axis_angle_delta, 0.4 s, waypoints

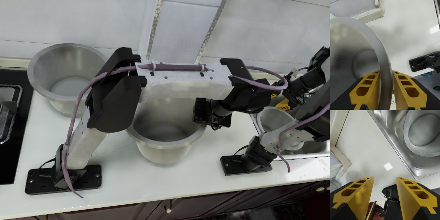R 181 -417 172, 18 17 -97, -61 -75 -24, 45. L 86 -85 198, 33 -13 -94, -30 -95 3, 21. Camera -240 217 703, 56 -29 -78, -17 -96 23

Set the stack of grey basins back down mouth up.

right position: -1.1 -4.8 -2.6; rotation: 0.55 0.67 0.51 2.5; gripper: 4.7
left position: 0.7 -1.8 -1.5; rotation: 0.39 -0.81 -0.44 11.9; gripper: 0.0
